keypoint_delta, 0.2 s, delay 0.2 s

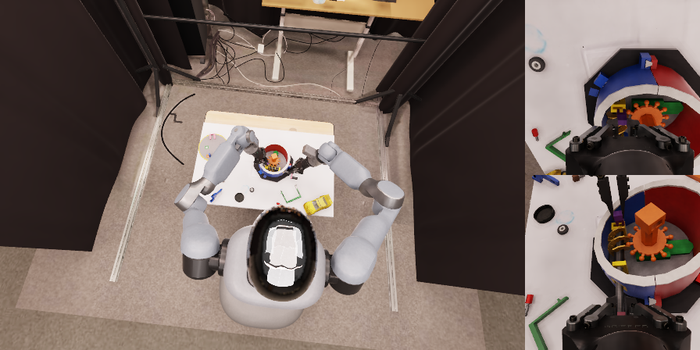R 162 1349 465, -54 84 -4, 22 19 96, 11. L 42 1312 498, 42 90 -10, 23 0 97, 13. Camera 1400, 1 95 31, 100 -1 0

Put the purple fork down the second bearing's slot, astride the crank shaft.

R500500500502502510498498490 L496501497497499486503499513
